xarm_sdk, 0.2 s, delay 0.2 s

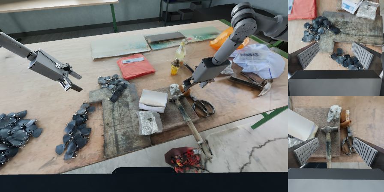R 485 -247 169, 25 6 -97, 26 -97 1, 78. L 501 312 187, 17 -47 -87, -95 -32 -1, 78. Base. Head 0 50. Camera 61 0 621, 64 0 -77, -1 -100 0
right.set_servo_cartesian([484.8, -246.6, 169.0, 179.6, -15.2, 15.1])
right.set_gripper_position(827)
left.set_servo_cartesian([500.9, 311.7, 187.3, -179.5, -30.1, -71.4])
left.set_gripper_position(826)
base.move(0.0, 0.0, 0.0)
head.move(0.0, 50.1)

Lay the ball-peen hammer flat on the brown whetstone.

finish()
